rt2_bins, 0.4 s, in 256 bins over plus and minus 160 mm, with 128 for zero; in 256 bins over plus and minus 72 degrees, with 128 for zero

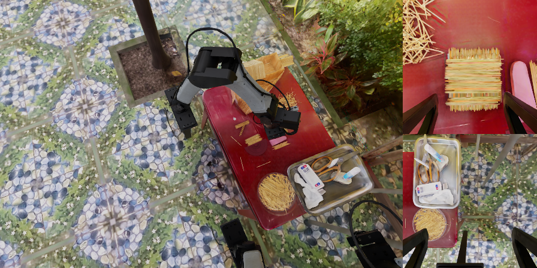R 276 -353 308, 44 0 -90, 1 -100 1, 98. L 337 73 26, 42 -6 -91, -17 -98 -2, 76. Camera -49 -45 876, 10 23 -97, 92 -39 0

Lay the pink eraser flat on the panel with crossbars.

0 128 128 128 128 128 128 0 126 120 139 130 138 97 36
